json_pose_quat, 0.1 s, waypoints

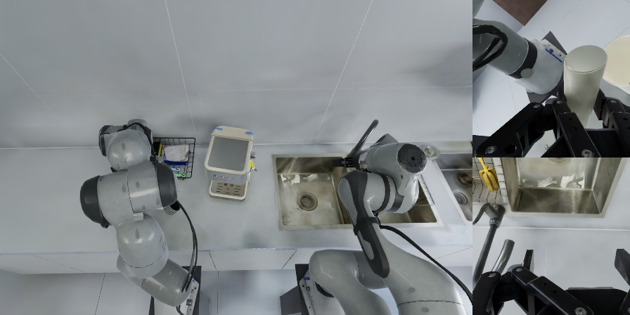R 349 -364 395, 50 0 -87, -2 100 -1, 88. L 271 422 218, -84 -6 -54, 35 71 -62, 32. Camera -135 48 1194, 54 0 -84, -2 -100 -1
{"right": {"position": [0.349, -0.364, 0.395], "rotation": [0.258, -0.010, 0.966, -0.004], "gripper": 0.088}, "left": {"position": [0.271, 0.422, 0.218], "rotation": [0.432, -0.323, -0.817, 0.207], "gripper": 0.032}}

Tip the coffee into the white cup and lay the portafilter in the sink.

{"left": {"position": [0.273, 0.419, 0.219], "rotation": [0.428, -0.327, -0.815, 0.212], "gripper": 0.000}}
